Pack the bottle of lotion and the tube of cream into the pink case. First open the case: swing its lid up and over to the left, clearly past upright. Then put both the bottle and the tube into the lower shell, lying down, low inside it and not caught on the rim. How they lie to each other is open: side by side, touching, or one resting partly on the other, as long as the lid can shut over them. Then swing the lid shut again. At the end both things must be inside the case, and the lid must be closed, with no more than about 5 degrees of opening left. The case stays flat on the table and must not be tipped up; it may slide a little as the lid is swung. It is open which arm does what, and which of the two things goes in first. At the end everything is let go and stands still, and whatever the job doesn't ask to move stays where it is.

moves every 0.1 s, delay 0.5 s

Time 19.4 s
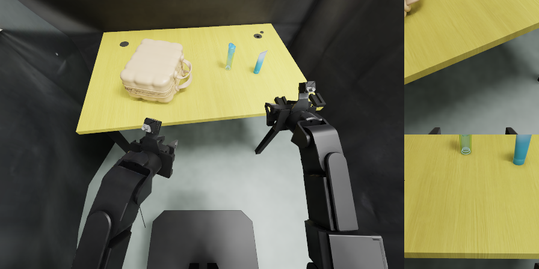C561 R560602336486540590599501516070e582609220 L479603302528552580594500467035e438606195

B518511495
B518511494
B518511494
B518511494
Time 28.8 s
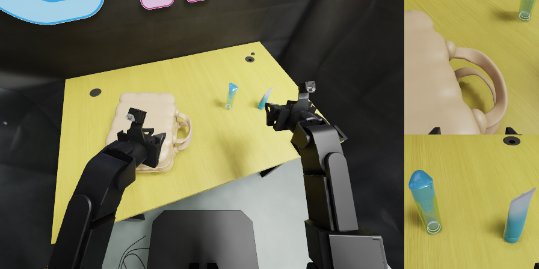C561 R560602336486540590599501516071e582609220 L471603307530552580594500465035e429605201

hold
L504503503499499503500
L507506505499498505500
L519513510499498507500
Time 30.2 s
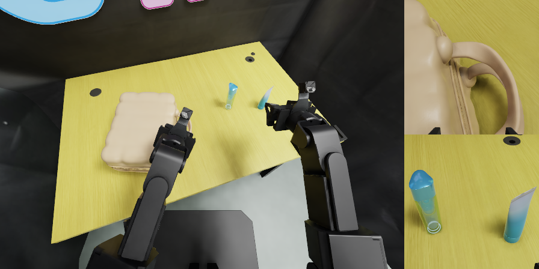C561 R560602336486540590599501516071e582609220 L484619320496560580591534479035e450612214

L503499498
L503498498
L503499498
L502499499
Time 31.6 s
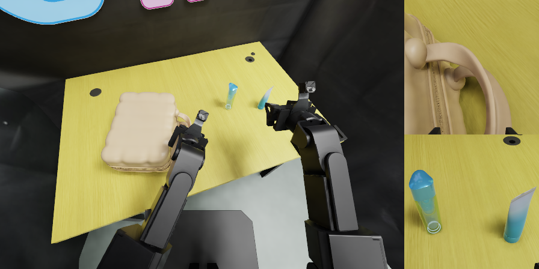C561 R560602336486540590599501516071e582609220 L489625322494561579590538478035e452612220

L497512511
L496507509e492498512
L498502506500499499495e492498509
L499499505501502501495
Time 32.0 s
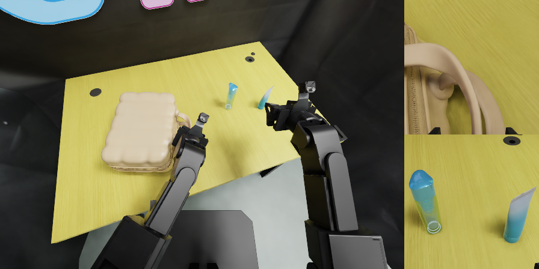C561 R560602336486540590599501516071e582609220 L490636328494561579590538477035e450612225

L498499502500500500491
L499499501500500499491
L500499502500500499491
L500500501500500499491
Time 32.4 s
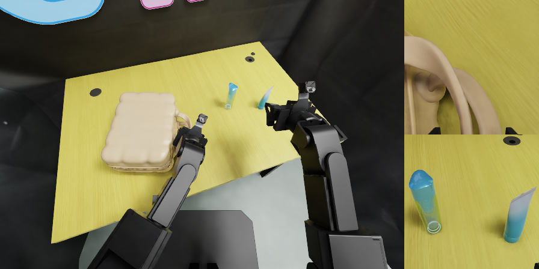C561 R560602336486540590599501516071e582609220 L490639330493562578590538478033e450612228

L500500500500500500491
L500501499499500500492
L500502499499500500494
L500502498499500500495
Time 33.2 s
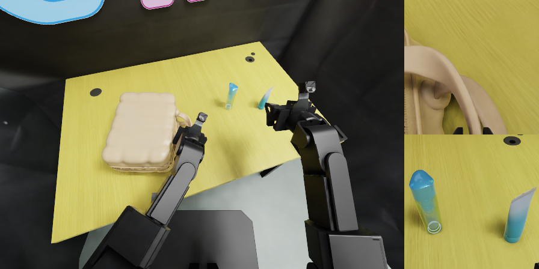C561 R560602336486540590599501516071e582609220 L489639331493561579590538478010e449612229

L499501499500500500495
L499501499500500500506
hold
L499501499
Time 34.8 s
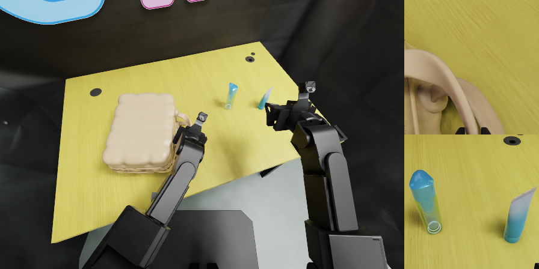C561 R560602336486540590599501516071e582609220 L489638332494561579590538478008e448612229

L481419508506498476500e482496503
L472417508507498477500e479496504
L467419509508498478500
L459422511508496478500
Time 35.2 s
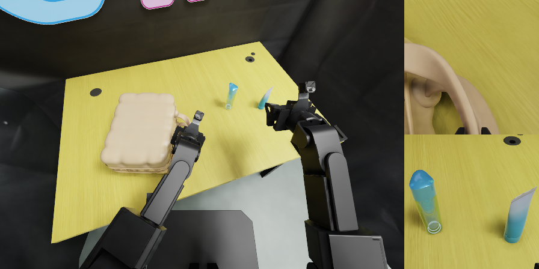C561 R560602336486540590599501516071e582609220 L488635329503566575594524476009e445611228

L455424511508496479500
L450430509507496479500
L447434508507496479500
L442442507506496480500
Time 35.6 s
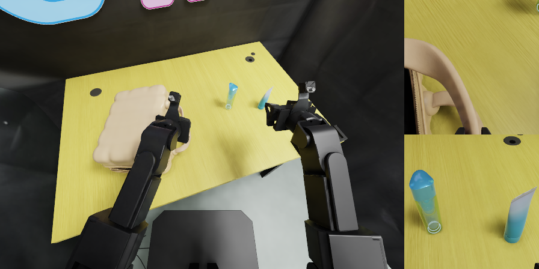C561 R560602336486540590599501516071e582609220 L481613328526562574596488476009e438610227

L441448506505496480500
R501502501 L437455506505495481500
R502504502501500500500 L437462506504496480500
R506509505502500500500 L433473506502496480500e476489502
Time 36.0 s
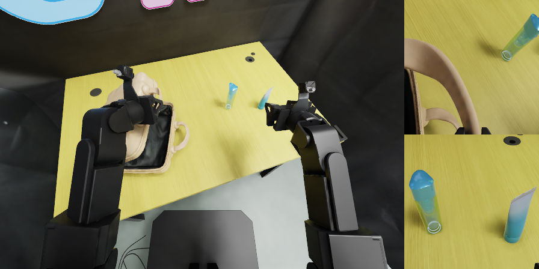C561 R560602336486540590599501516071e582609220 L465592329545549575587456477009e430608227

R509518507502501500500 L431480506501496479500e474488501
R515527509502502500500 L430488505500496480500
R519531510502502500500 L431493505499497479500
R523537511502503499500 L433500505499497477500
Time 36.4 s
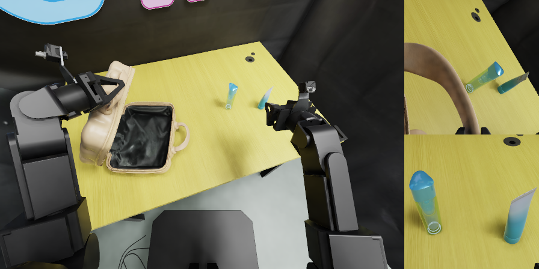C561 R560602336485538591599501516071e582609220 L443575329557529577567430476008e422605227

R525539513503503499500 L433505505499497477500e478486502
R524543515502503500500 L436513505499498477500e475484500
R526542518503503500500 L438519504498498480500
R525537517503503499500 L448522504498499480500
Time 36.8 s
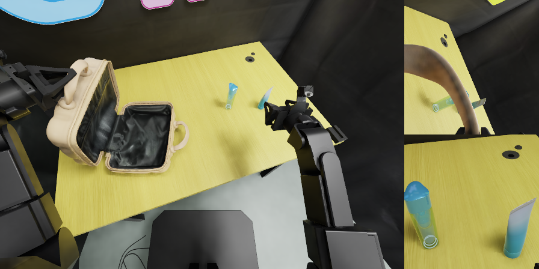C561 R562608340485531594599502515071e582608220 L418570329563509577542412476008e413601227

R524536514502503499500 L458522505499499481500e488490511
R519529510501503499500 L469520505498500485500e488490508
R517525508500502499500 L478518505498501490500
R513515506 L489511506500501493500
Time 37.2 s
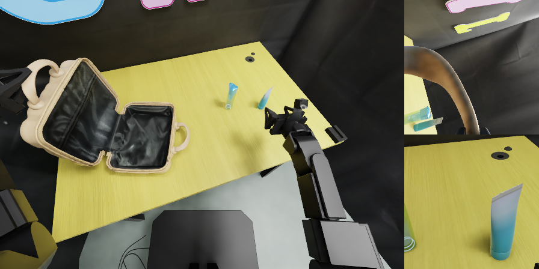C561 R568621346487521597599502512071e583608222 L392572329561489579513404476008e405597228

R512511505499501498500 L495506506500500495500
R508504503 L500500504
R505501502 L503497504
R504499501 L505495504
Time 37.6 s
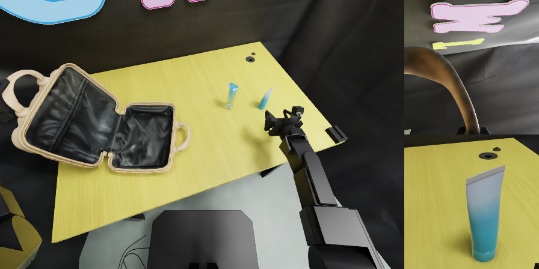C561 R574631351490516598600502510071e584608227 L376580329557477579493403477007e401593230

R505499502 L505495504
R505499502 L505495504
R504499502 L505494504
R504499501 L505494504
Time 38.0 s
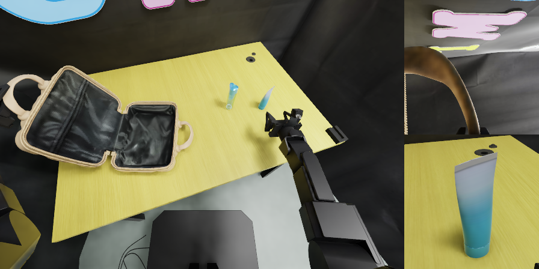C561 R575634352491517598600502509071e585607229 L374583329555476580489403478007e400593232

R502499500 L504495503
L503496502
L501497501
L501497501
L501497501
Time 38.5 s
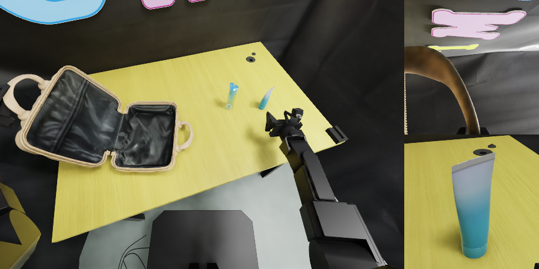C561 R576634352491517598600501509071e585607230 L374582329555475580488403478007e400593232

L501497501
L501498500
L501497500
L500498500
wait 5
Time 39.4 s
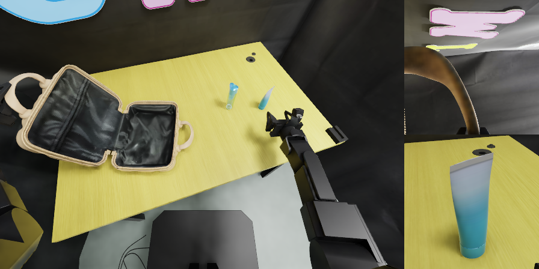C561 R576634352491517598600501509071e585607231 L375582330556475579488403478007e401593233

hold
R500504508
R500508516
R500517531
R497524541
R494529545
R492530544497500502500
R491529537496500502500
R488527533495500502500
R484522520496499502500
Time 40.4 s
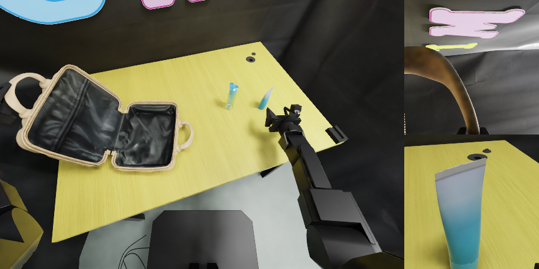C561 R578638363492514599600499508071e585605243 L375582330556475579488403478007e401593233

R483519510495499502500
R486515500496499502495
R485513496497499502495
R485506497499498502490
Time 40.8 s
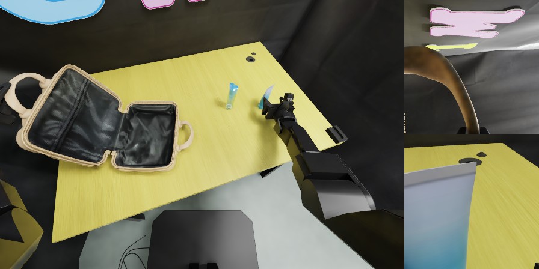C561 R580643381493513599600498507071e585597265 L375582330556475579488403478007e401593233

R484505498499498502490
R485504499499499501490
R485504499499499501490
R487503499500498502490
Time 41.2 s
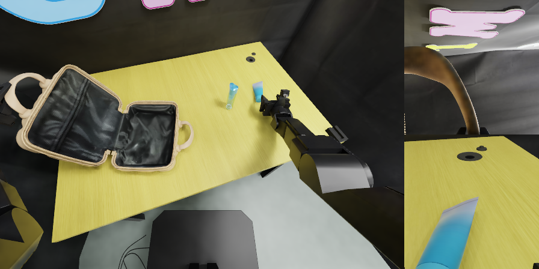C561 R580646384494516599600499506066e583592275 L375582330556475579488403478007e401593233

R494502499500499501490
R501502499499500500490
R500499500500500500490
R500497501500500500490
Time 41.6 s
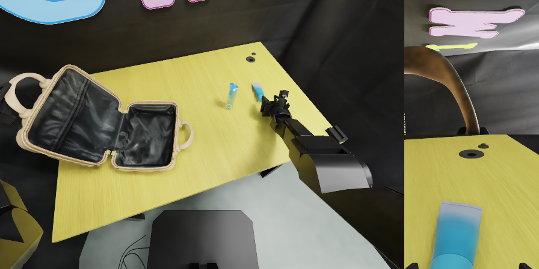C561 R577646384493516598600500507049e583592275 L375582330556475579488403478007e401593233

R500497501501500500490
R500496501501500500490
R500499500500500500490
R500497500501500500490
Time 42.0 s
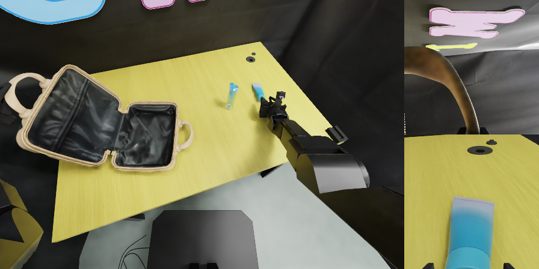C561 R576648384492517598600500508033e582592275 L375582330556475579488403478007e401593233

R500499500500500500492
R500499500500500500494
R500500500500500500495
R500500500500500500495
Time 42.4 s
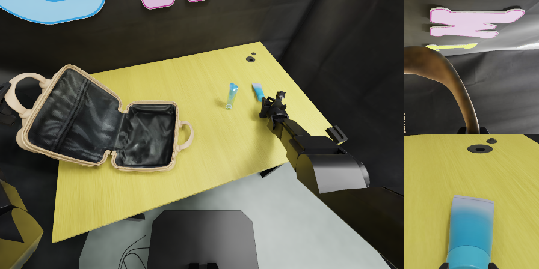C561 R576648384492517598600500508017e582592275 L375582330556475579488403478007e401593233

hold
hold
hold
R500500499500500500505
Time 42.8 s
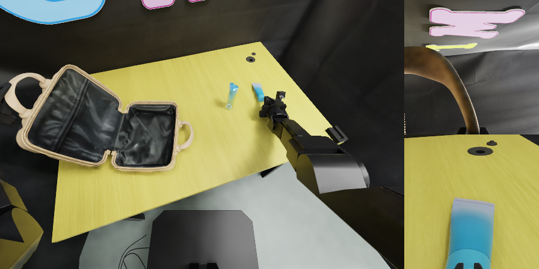C561 R576647384492516598600500508001e582592275 L375582330556475579488403478007e401593233

hold
hold
hold
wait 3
R500496500497500500500
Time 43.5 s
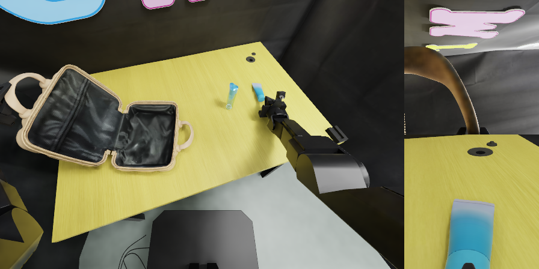C561 R576647384492516598600500508000e582592275 L375582330556475579488403478007e401593233

R499494500494501500500
R500482500490501500540
R501473502485502500540
R502457506485502499540
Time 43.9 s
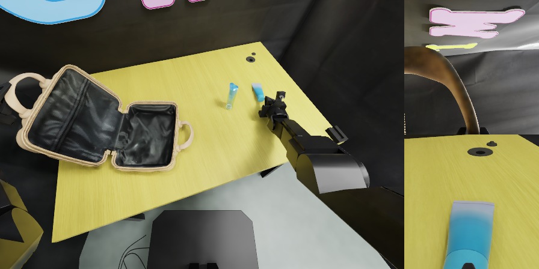C561 R576647384492516598600500508000e582593274 L375582330556475579488403478007e401593233

R501453508482503499540
R501450509480503499532
R498451509478503500516
R497453512483502501500
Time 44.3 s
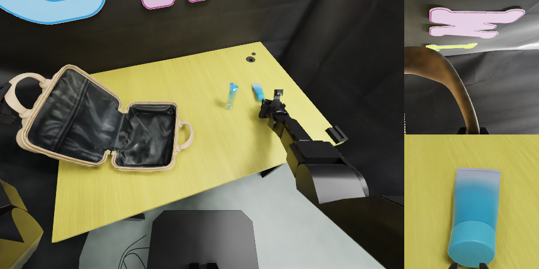C561 R575650381492541591600500508031e582596269 L375582330556475579488403478007e401593233

R497459512486502501500
R499475506489502500500
R498484505494501500500
R498494501497500501500
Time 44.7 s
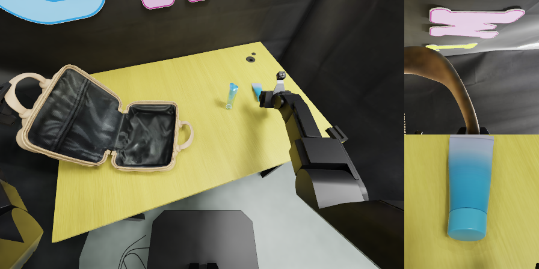C561 R575639379498574567600499504075e582596269 L375582330556475579488403478007e401593233

R499497501
hold
hold
R510499494500502501500 L508499501500501500500 B504501505
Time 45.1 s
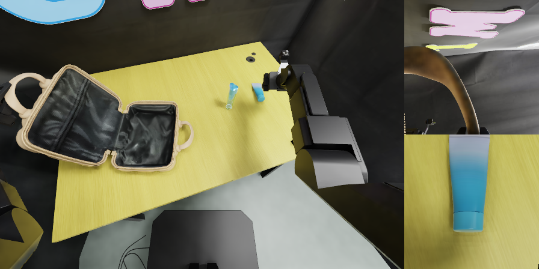C561 R575628382499584554600500502075e581591277 L375582330556475579488403478007e401593233

R519499487 L516499501500502500500 B508504510
R527498482501503500500 L522499501500503500500 B513506515
R533498481501504499500 L524501500500504501500 B516509517
R536494483502505499500 L523501498500504501500 B517510518
R535492483502504499500 L523502497499503501500 B517511518
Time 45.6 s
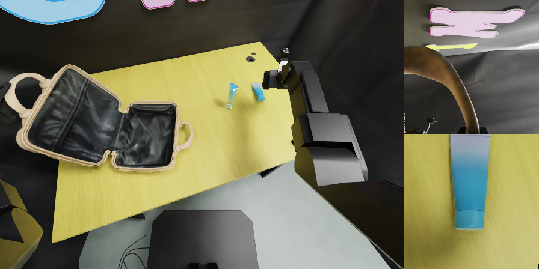C561 R575627382499585553600500502075e581591277 L375582330556475579488403478007e401593233

R533494481501504499500 L523502497499503501500 B517512518
R535495480501504498500 L523502497500503501500 B517512518
R534494480501504499500 L523502497500503501500 B517512518
R534493480501504499500 L523502497499503501500 B517512518
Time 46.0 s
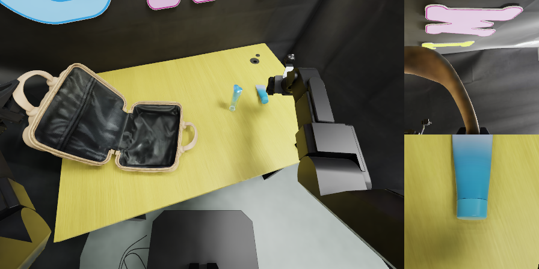C561 R581629375499585553600501499075e584594271 L383581332559473577486404477007e404595233

R534493481502504499500 L523502496499504501500 B517511518
R533494480501504499500 L523502496500504501500 B517511518
R533494479501504498500 L523502496500503501500 B517511518
R533493479501504498500 L524502496499503501500 B517512519
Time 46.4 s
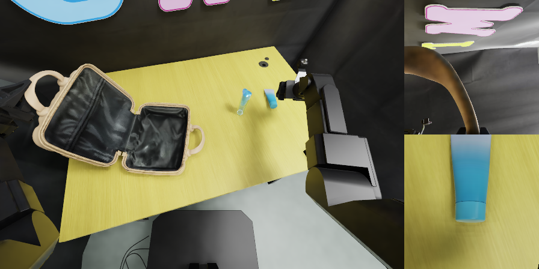C561 R590629368501585552600502496075e588596264 L390581332561473575485404477007e407597232

R532493478501504499500 L524502495499503501500 B517512519
R532493479501504499500 L523502495499503501500 B517512518
R531493478501503498500 L523502495500503501500 B517512518
R531493478501503498500 L523502495500503501500 B517512518
